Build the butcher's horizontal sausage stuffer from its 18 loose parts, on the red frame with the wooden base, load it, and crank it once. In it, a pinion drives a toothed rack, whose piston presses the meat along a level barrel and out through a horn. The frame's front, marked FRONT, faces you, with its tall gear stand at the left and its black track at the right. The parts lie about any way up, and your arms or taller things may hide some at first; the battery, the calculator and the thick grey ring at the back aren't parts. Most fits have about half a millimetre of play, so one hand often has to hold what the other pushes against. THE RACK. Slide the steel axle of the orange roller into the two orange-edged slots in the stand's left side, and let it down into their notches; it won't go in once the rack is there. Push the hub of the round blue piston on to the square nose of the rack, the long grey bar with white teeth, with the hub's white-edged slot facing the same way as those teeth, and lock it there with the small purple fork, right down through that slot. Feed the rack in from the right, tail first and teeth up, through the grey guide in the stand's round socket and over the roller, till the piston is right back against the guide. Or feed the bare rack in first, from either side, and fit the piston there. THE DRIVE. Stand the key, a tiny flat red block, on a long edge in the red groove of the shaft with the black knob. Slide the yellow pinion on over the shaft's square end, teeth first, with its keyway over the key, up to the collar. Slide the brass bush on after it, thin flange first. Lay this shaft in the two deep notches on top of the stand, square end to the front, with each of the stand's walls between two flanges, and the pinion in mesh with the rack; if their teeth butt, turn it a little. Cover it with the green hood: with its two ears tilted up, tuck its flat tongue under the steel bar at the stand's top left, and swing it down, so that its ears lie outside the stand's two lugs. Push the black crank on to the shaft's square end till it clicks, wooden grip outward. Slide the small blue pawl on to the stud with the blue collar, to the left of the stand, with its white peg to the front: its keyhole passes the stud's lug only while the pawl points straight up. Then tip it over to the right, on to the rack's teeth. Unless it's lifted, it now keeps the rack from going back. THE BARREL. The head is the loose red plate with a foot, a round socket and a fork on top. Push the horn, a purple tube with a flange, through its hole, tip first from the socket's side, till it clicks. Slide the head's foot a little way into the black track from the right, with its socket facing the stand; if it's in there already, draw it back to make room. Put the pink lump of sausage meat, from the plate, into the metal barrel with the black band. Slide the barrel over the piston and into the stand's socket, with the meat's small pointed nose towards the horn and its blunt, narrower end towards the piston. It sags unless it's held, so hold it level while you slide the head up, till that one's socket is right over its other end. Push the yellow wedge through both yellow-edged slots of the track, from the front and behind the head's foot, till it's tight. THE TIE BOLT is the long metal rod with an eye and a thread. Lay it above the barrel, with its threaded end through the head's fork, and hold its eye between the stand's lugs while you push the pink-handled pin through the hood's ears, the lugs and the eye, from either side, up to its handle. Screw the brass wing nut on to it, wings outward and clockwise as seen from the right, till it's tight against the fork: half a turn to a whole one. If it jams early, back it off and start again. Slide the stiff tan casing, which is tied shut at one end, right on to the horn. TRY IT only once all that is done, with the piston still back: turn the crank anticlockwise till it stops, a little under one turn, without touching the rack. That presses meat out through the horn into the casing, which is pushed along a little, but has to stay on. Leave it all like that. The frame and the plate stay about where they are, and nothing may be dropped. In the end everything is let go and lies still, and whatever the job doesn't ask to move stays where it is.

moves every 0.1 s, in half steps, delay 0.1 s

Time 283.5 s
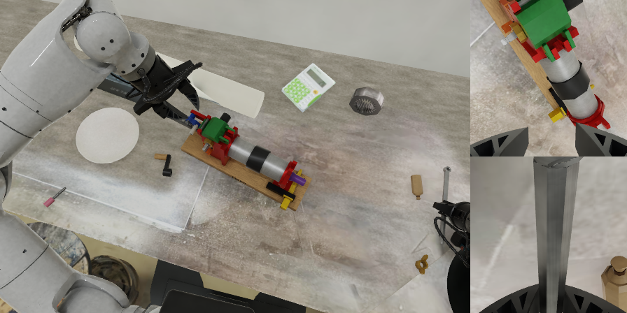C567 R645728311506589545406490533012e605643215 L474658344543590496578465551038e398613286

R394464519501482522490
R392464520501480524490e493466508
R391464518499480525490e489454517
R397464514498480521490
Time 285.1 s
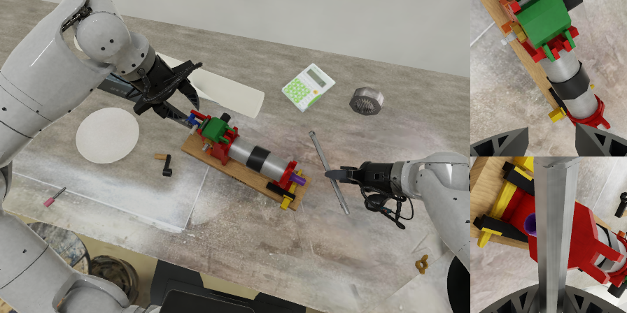C567 R555697324429565528430431482012e596623233 L474658344543590496578465551038e398613286

R391464516503480522490e471486555
R393468515502480520490
R393468515503480522490
R393466517503480522490
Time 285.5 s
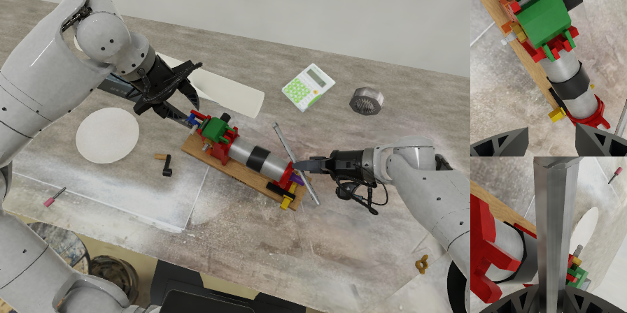C567 R533689327416552518446421472012e591621244 L474658344543590496578465551038e398613286

R393466517501482522490
R391464518501482522490
R391466516503482524490
R391466518503482524490
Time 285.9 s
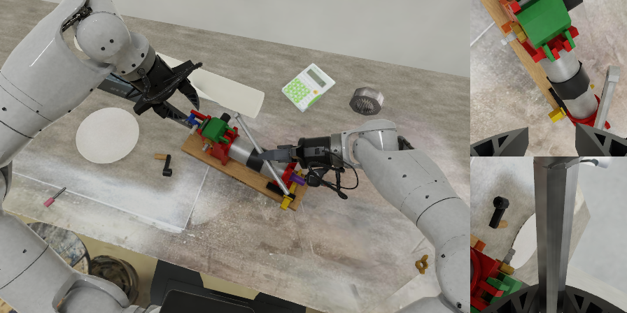C567 R514682330408539508461414466012e586623254 L474658344543590496578465551038e398613286

R397468516501484522490
R403468517502484520490
R429478511501488514490
R451486509500492510490
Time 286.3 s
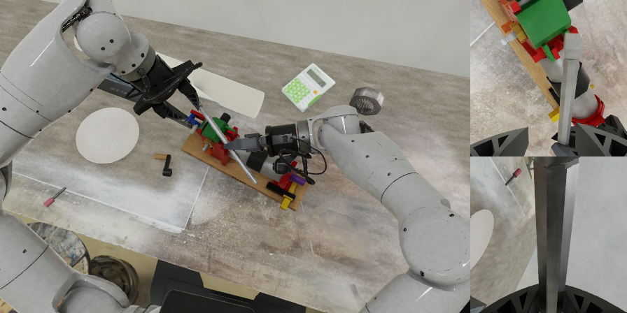C567 R491674334403522496481410461012e577626266 L474658344543590496578465551038e398613286

R477494505501498506490
R493500504
hold
hold
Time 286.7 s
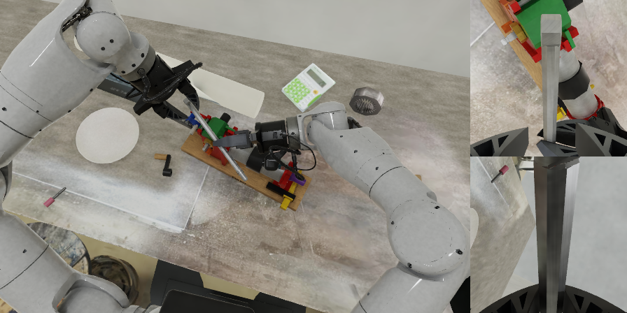C567 R486673335402519495485409460012e574628269 L474658344543590496578465551038e399613286

hold
L506514501
L514528499
L520550498500502500500
L522562497
L518558496e504498501
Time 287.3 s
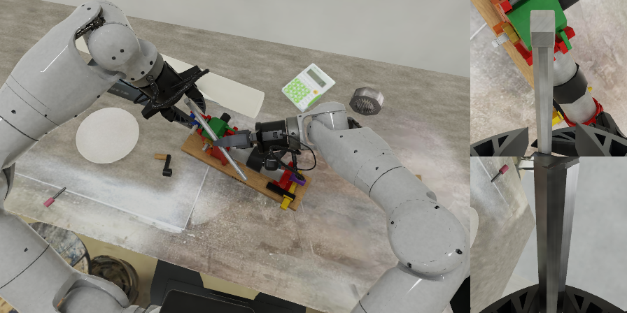C567 R486673335402519495485409460012e574628269 L478663345544590497578464550038e399613287

L516546497e506494499
L507522496500500502463
L502508498502500502463
L498502498500500500478
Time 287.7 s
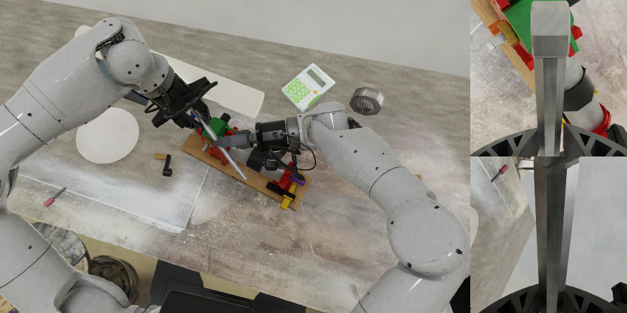C567 R487673335402519495485410460012e574628269 L481671344543590497579464550018e400613287

L498500500500500500490
L498500500500500500490
L498500500500500500490
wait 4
R500500498500500500523
R500500498500500500523
R500500500500500498517
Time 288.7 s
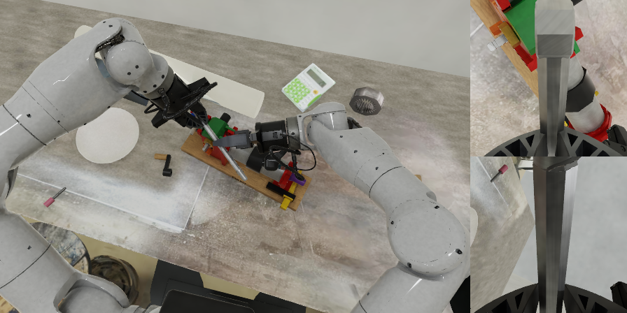C567 R486673335402518495485409460023e574628269 L480671344543590497579464550012e399613287

hold
hold
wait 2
R513498501
R525496501
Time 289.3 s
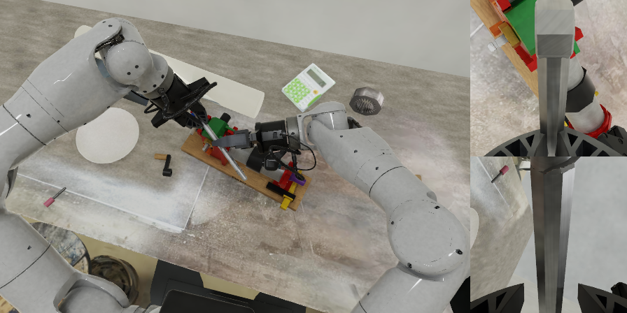C567 R486673335402519495485409461033e574628269 L480671344543590497579464550012e399613287

R550490503
R567486506
R557488508
R540492506
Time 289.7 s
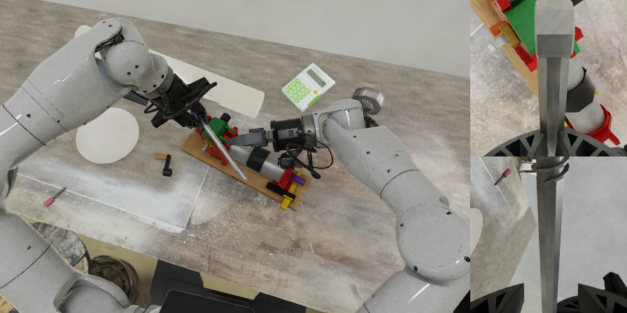C567 R496671335402519494484409461033e577628267 L480671344543590497579464550012e399613287

R519496502
R509498502
hold
hold
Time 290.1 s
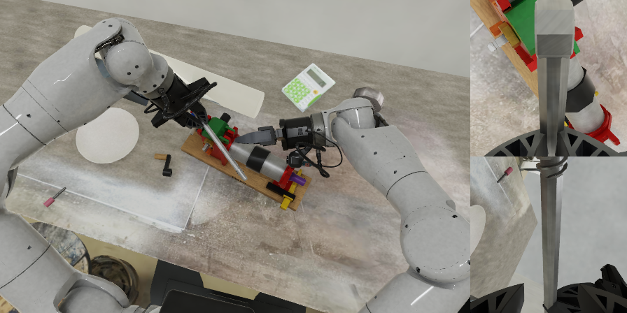C567 R500671336402519495484410460033e579628265 L480671344543590497579464550012e399613287

R502502489493504504507
R502504481487510505507
R512512469477524509521
R518512461470534515518
R534518458467542517527 L513506505494494499490
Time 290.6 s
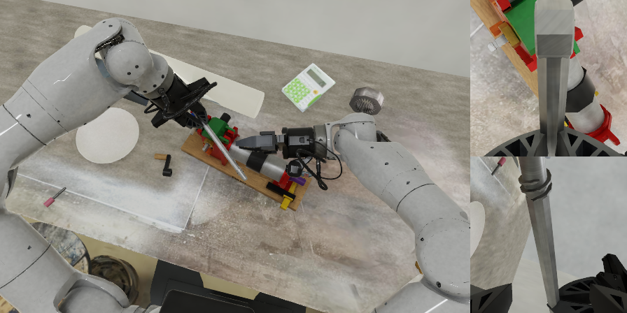C567 R501672332401514506485405474051e584627259 L480671344543590497579464550012e400613288

R542520460467546517519 L527512511487490499490e536490515
R557532461467552517525 L553532517476480501490e565496535
R564540464471554517516 L571550523466470503490
R567554461473552516509 L582574509462468506490
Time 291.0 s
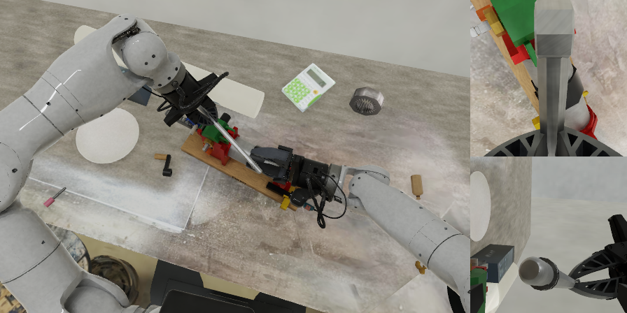C567 R512677326408508538492400501084e596627240 L488674347545589491571471564012e408613292

R567562459474548514500 L584584498462466506490
R559562459480540511500e538574391 L575584486467472507490
R549558461484534510500e527576400 L565582480471476508490
R533540472490522510500 L547562480481484506490
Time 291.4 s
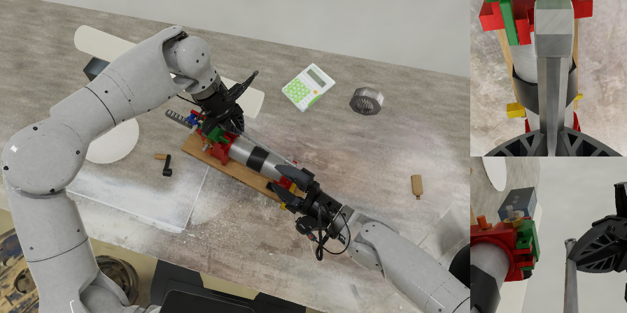C567 R525690318424510565502402518089e604637219 L504689346544587479555492583012e423619301

R518526480493512506500 L530542485489490505490
R510512492498506502500 L513518493496494501490
R501504496 L503506497
hold
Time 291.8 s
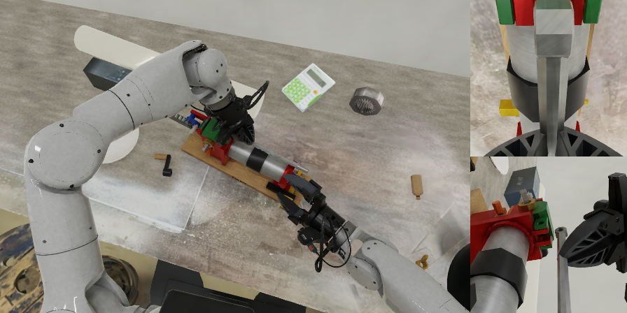C567 R529695315430510570507403521089e605642212 L509697344543587476549500587012e427622303

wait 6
L498504500
L498510500500500498490
L498508500
L500506498
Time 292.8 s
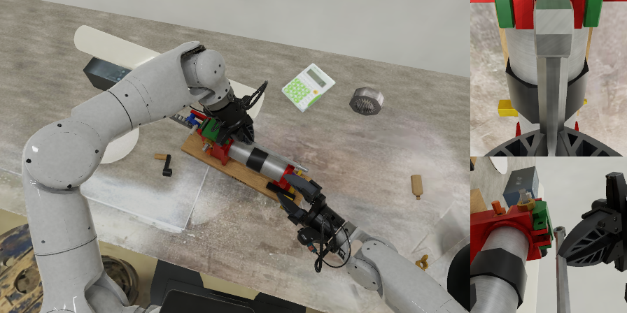C567 R529695315430510570507403521089e605642212 L509697344545586476549499587012e427622303

L500508498
L500514498
L500518498
L500518498
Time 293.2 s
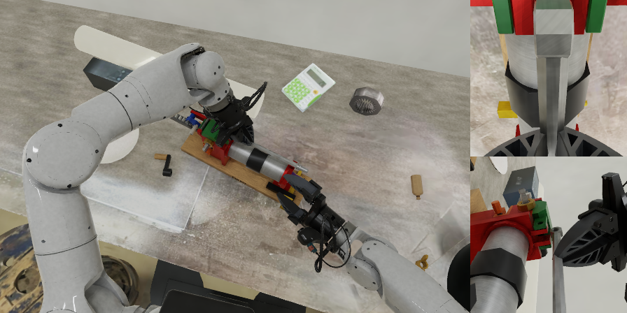C567 R529695315430510570507403521089e605642212 L509698344545586476549499587012e426622304

L500512498
L500508500
L500506500
L500504500
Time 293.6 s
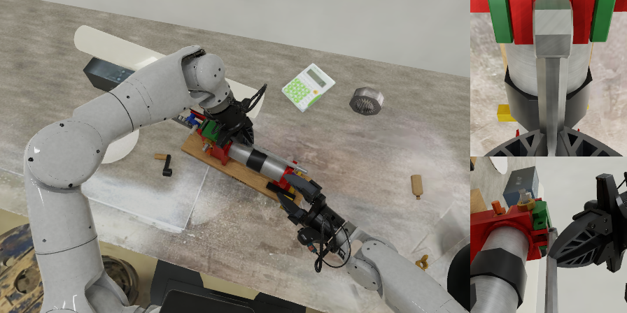C567 R529695315430510570507403521089e605642212 L509700344545586476549499587012e426623304

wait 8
L498506500
L500512500
L500516500
L500518500
